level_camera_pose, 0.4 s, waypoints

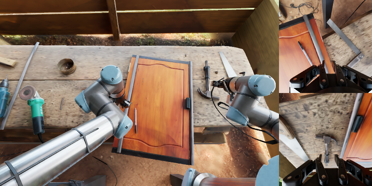R 455 683 387, 7 87 50, -99 0 15, 49. L -100 733 283, 0 100 0, -88 0 48, 31. Camera 820, 1 90 44, 100 -1 0
R614671347507587550401500515049 L475683321500600500412500548031

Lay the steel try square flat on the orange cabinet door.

R614671347507587550401500515048 L451684337500600500455500589049
